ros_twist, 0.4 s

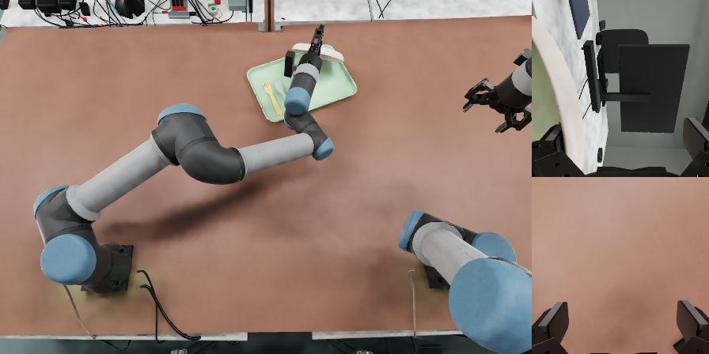R 334 -529 317, 4 1 -100, -66 -75 -3, 85. L 730 -154 198, 94 -32 -5, 5 -1 100, 85. Camera -102 21 1029, 37 1 -93, -1 -100 -2

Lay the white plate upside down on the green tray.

right_twist: {linear: {x: 0.000, y: 0.000, z: 0.000}, angular: {x: 0.00, y: 0.00, z: 0.00}}
right_gripper: {position: 0.085}
left_twist: {linear: {x: -0.016, y: 0.006, z: -0.022}, angular: {x: 0.05, y: 0.15, z: 0.00}}
left_gripper: {position: 0.085}
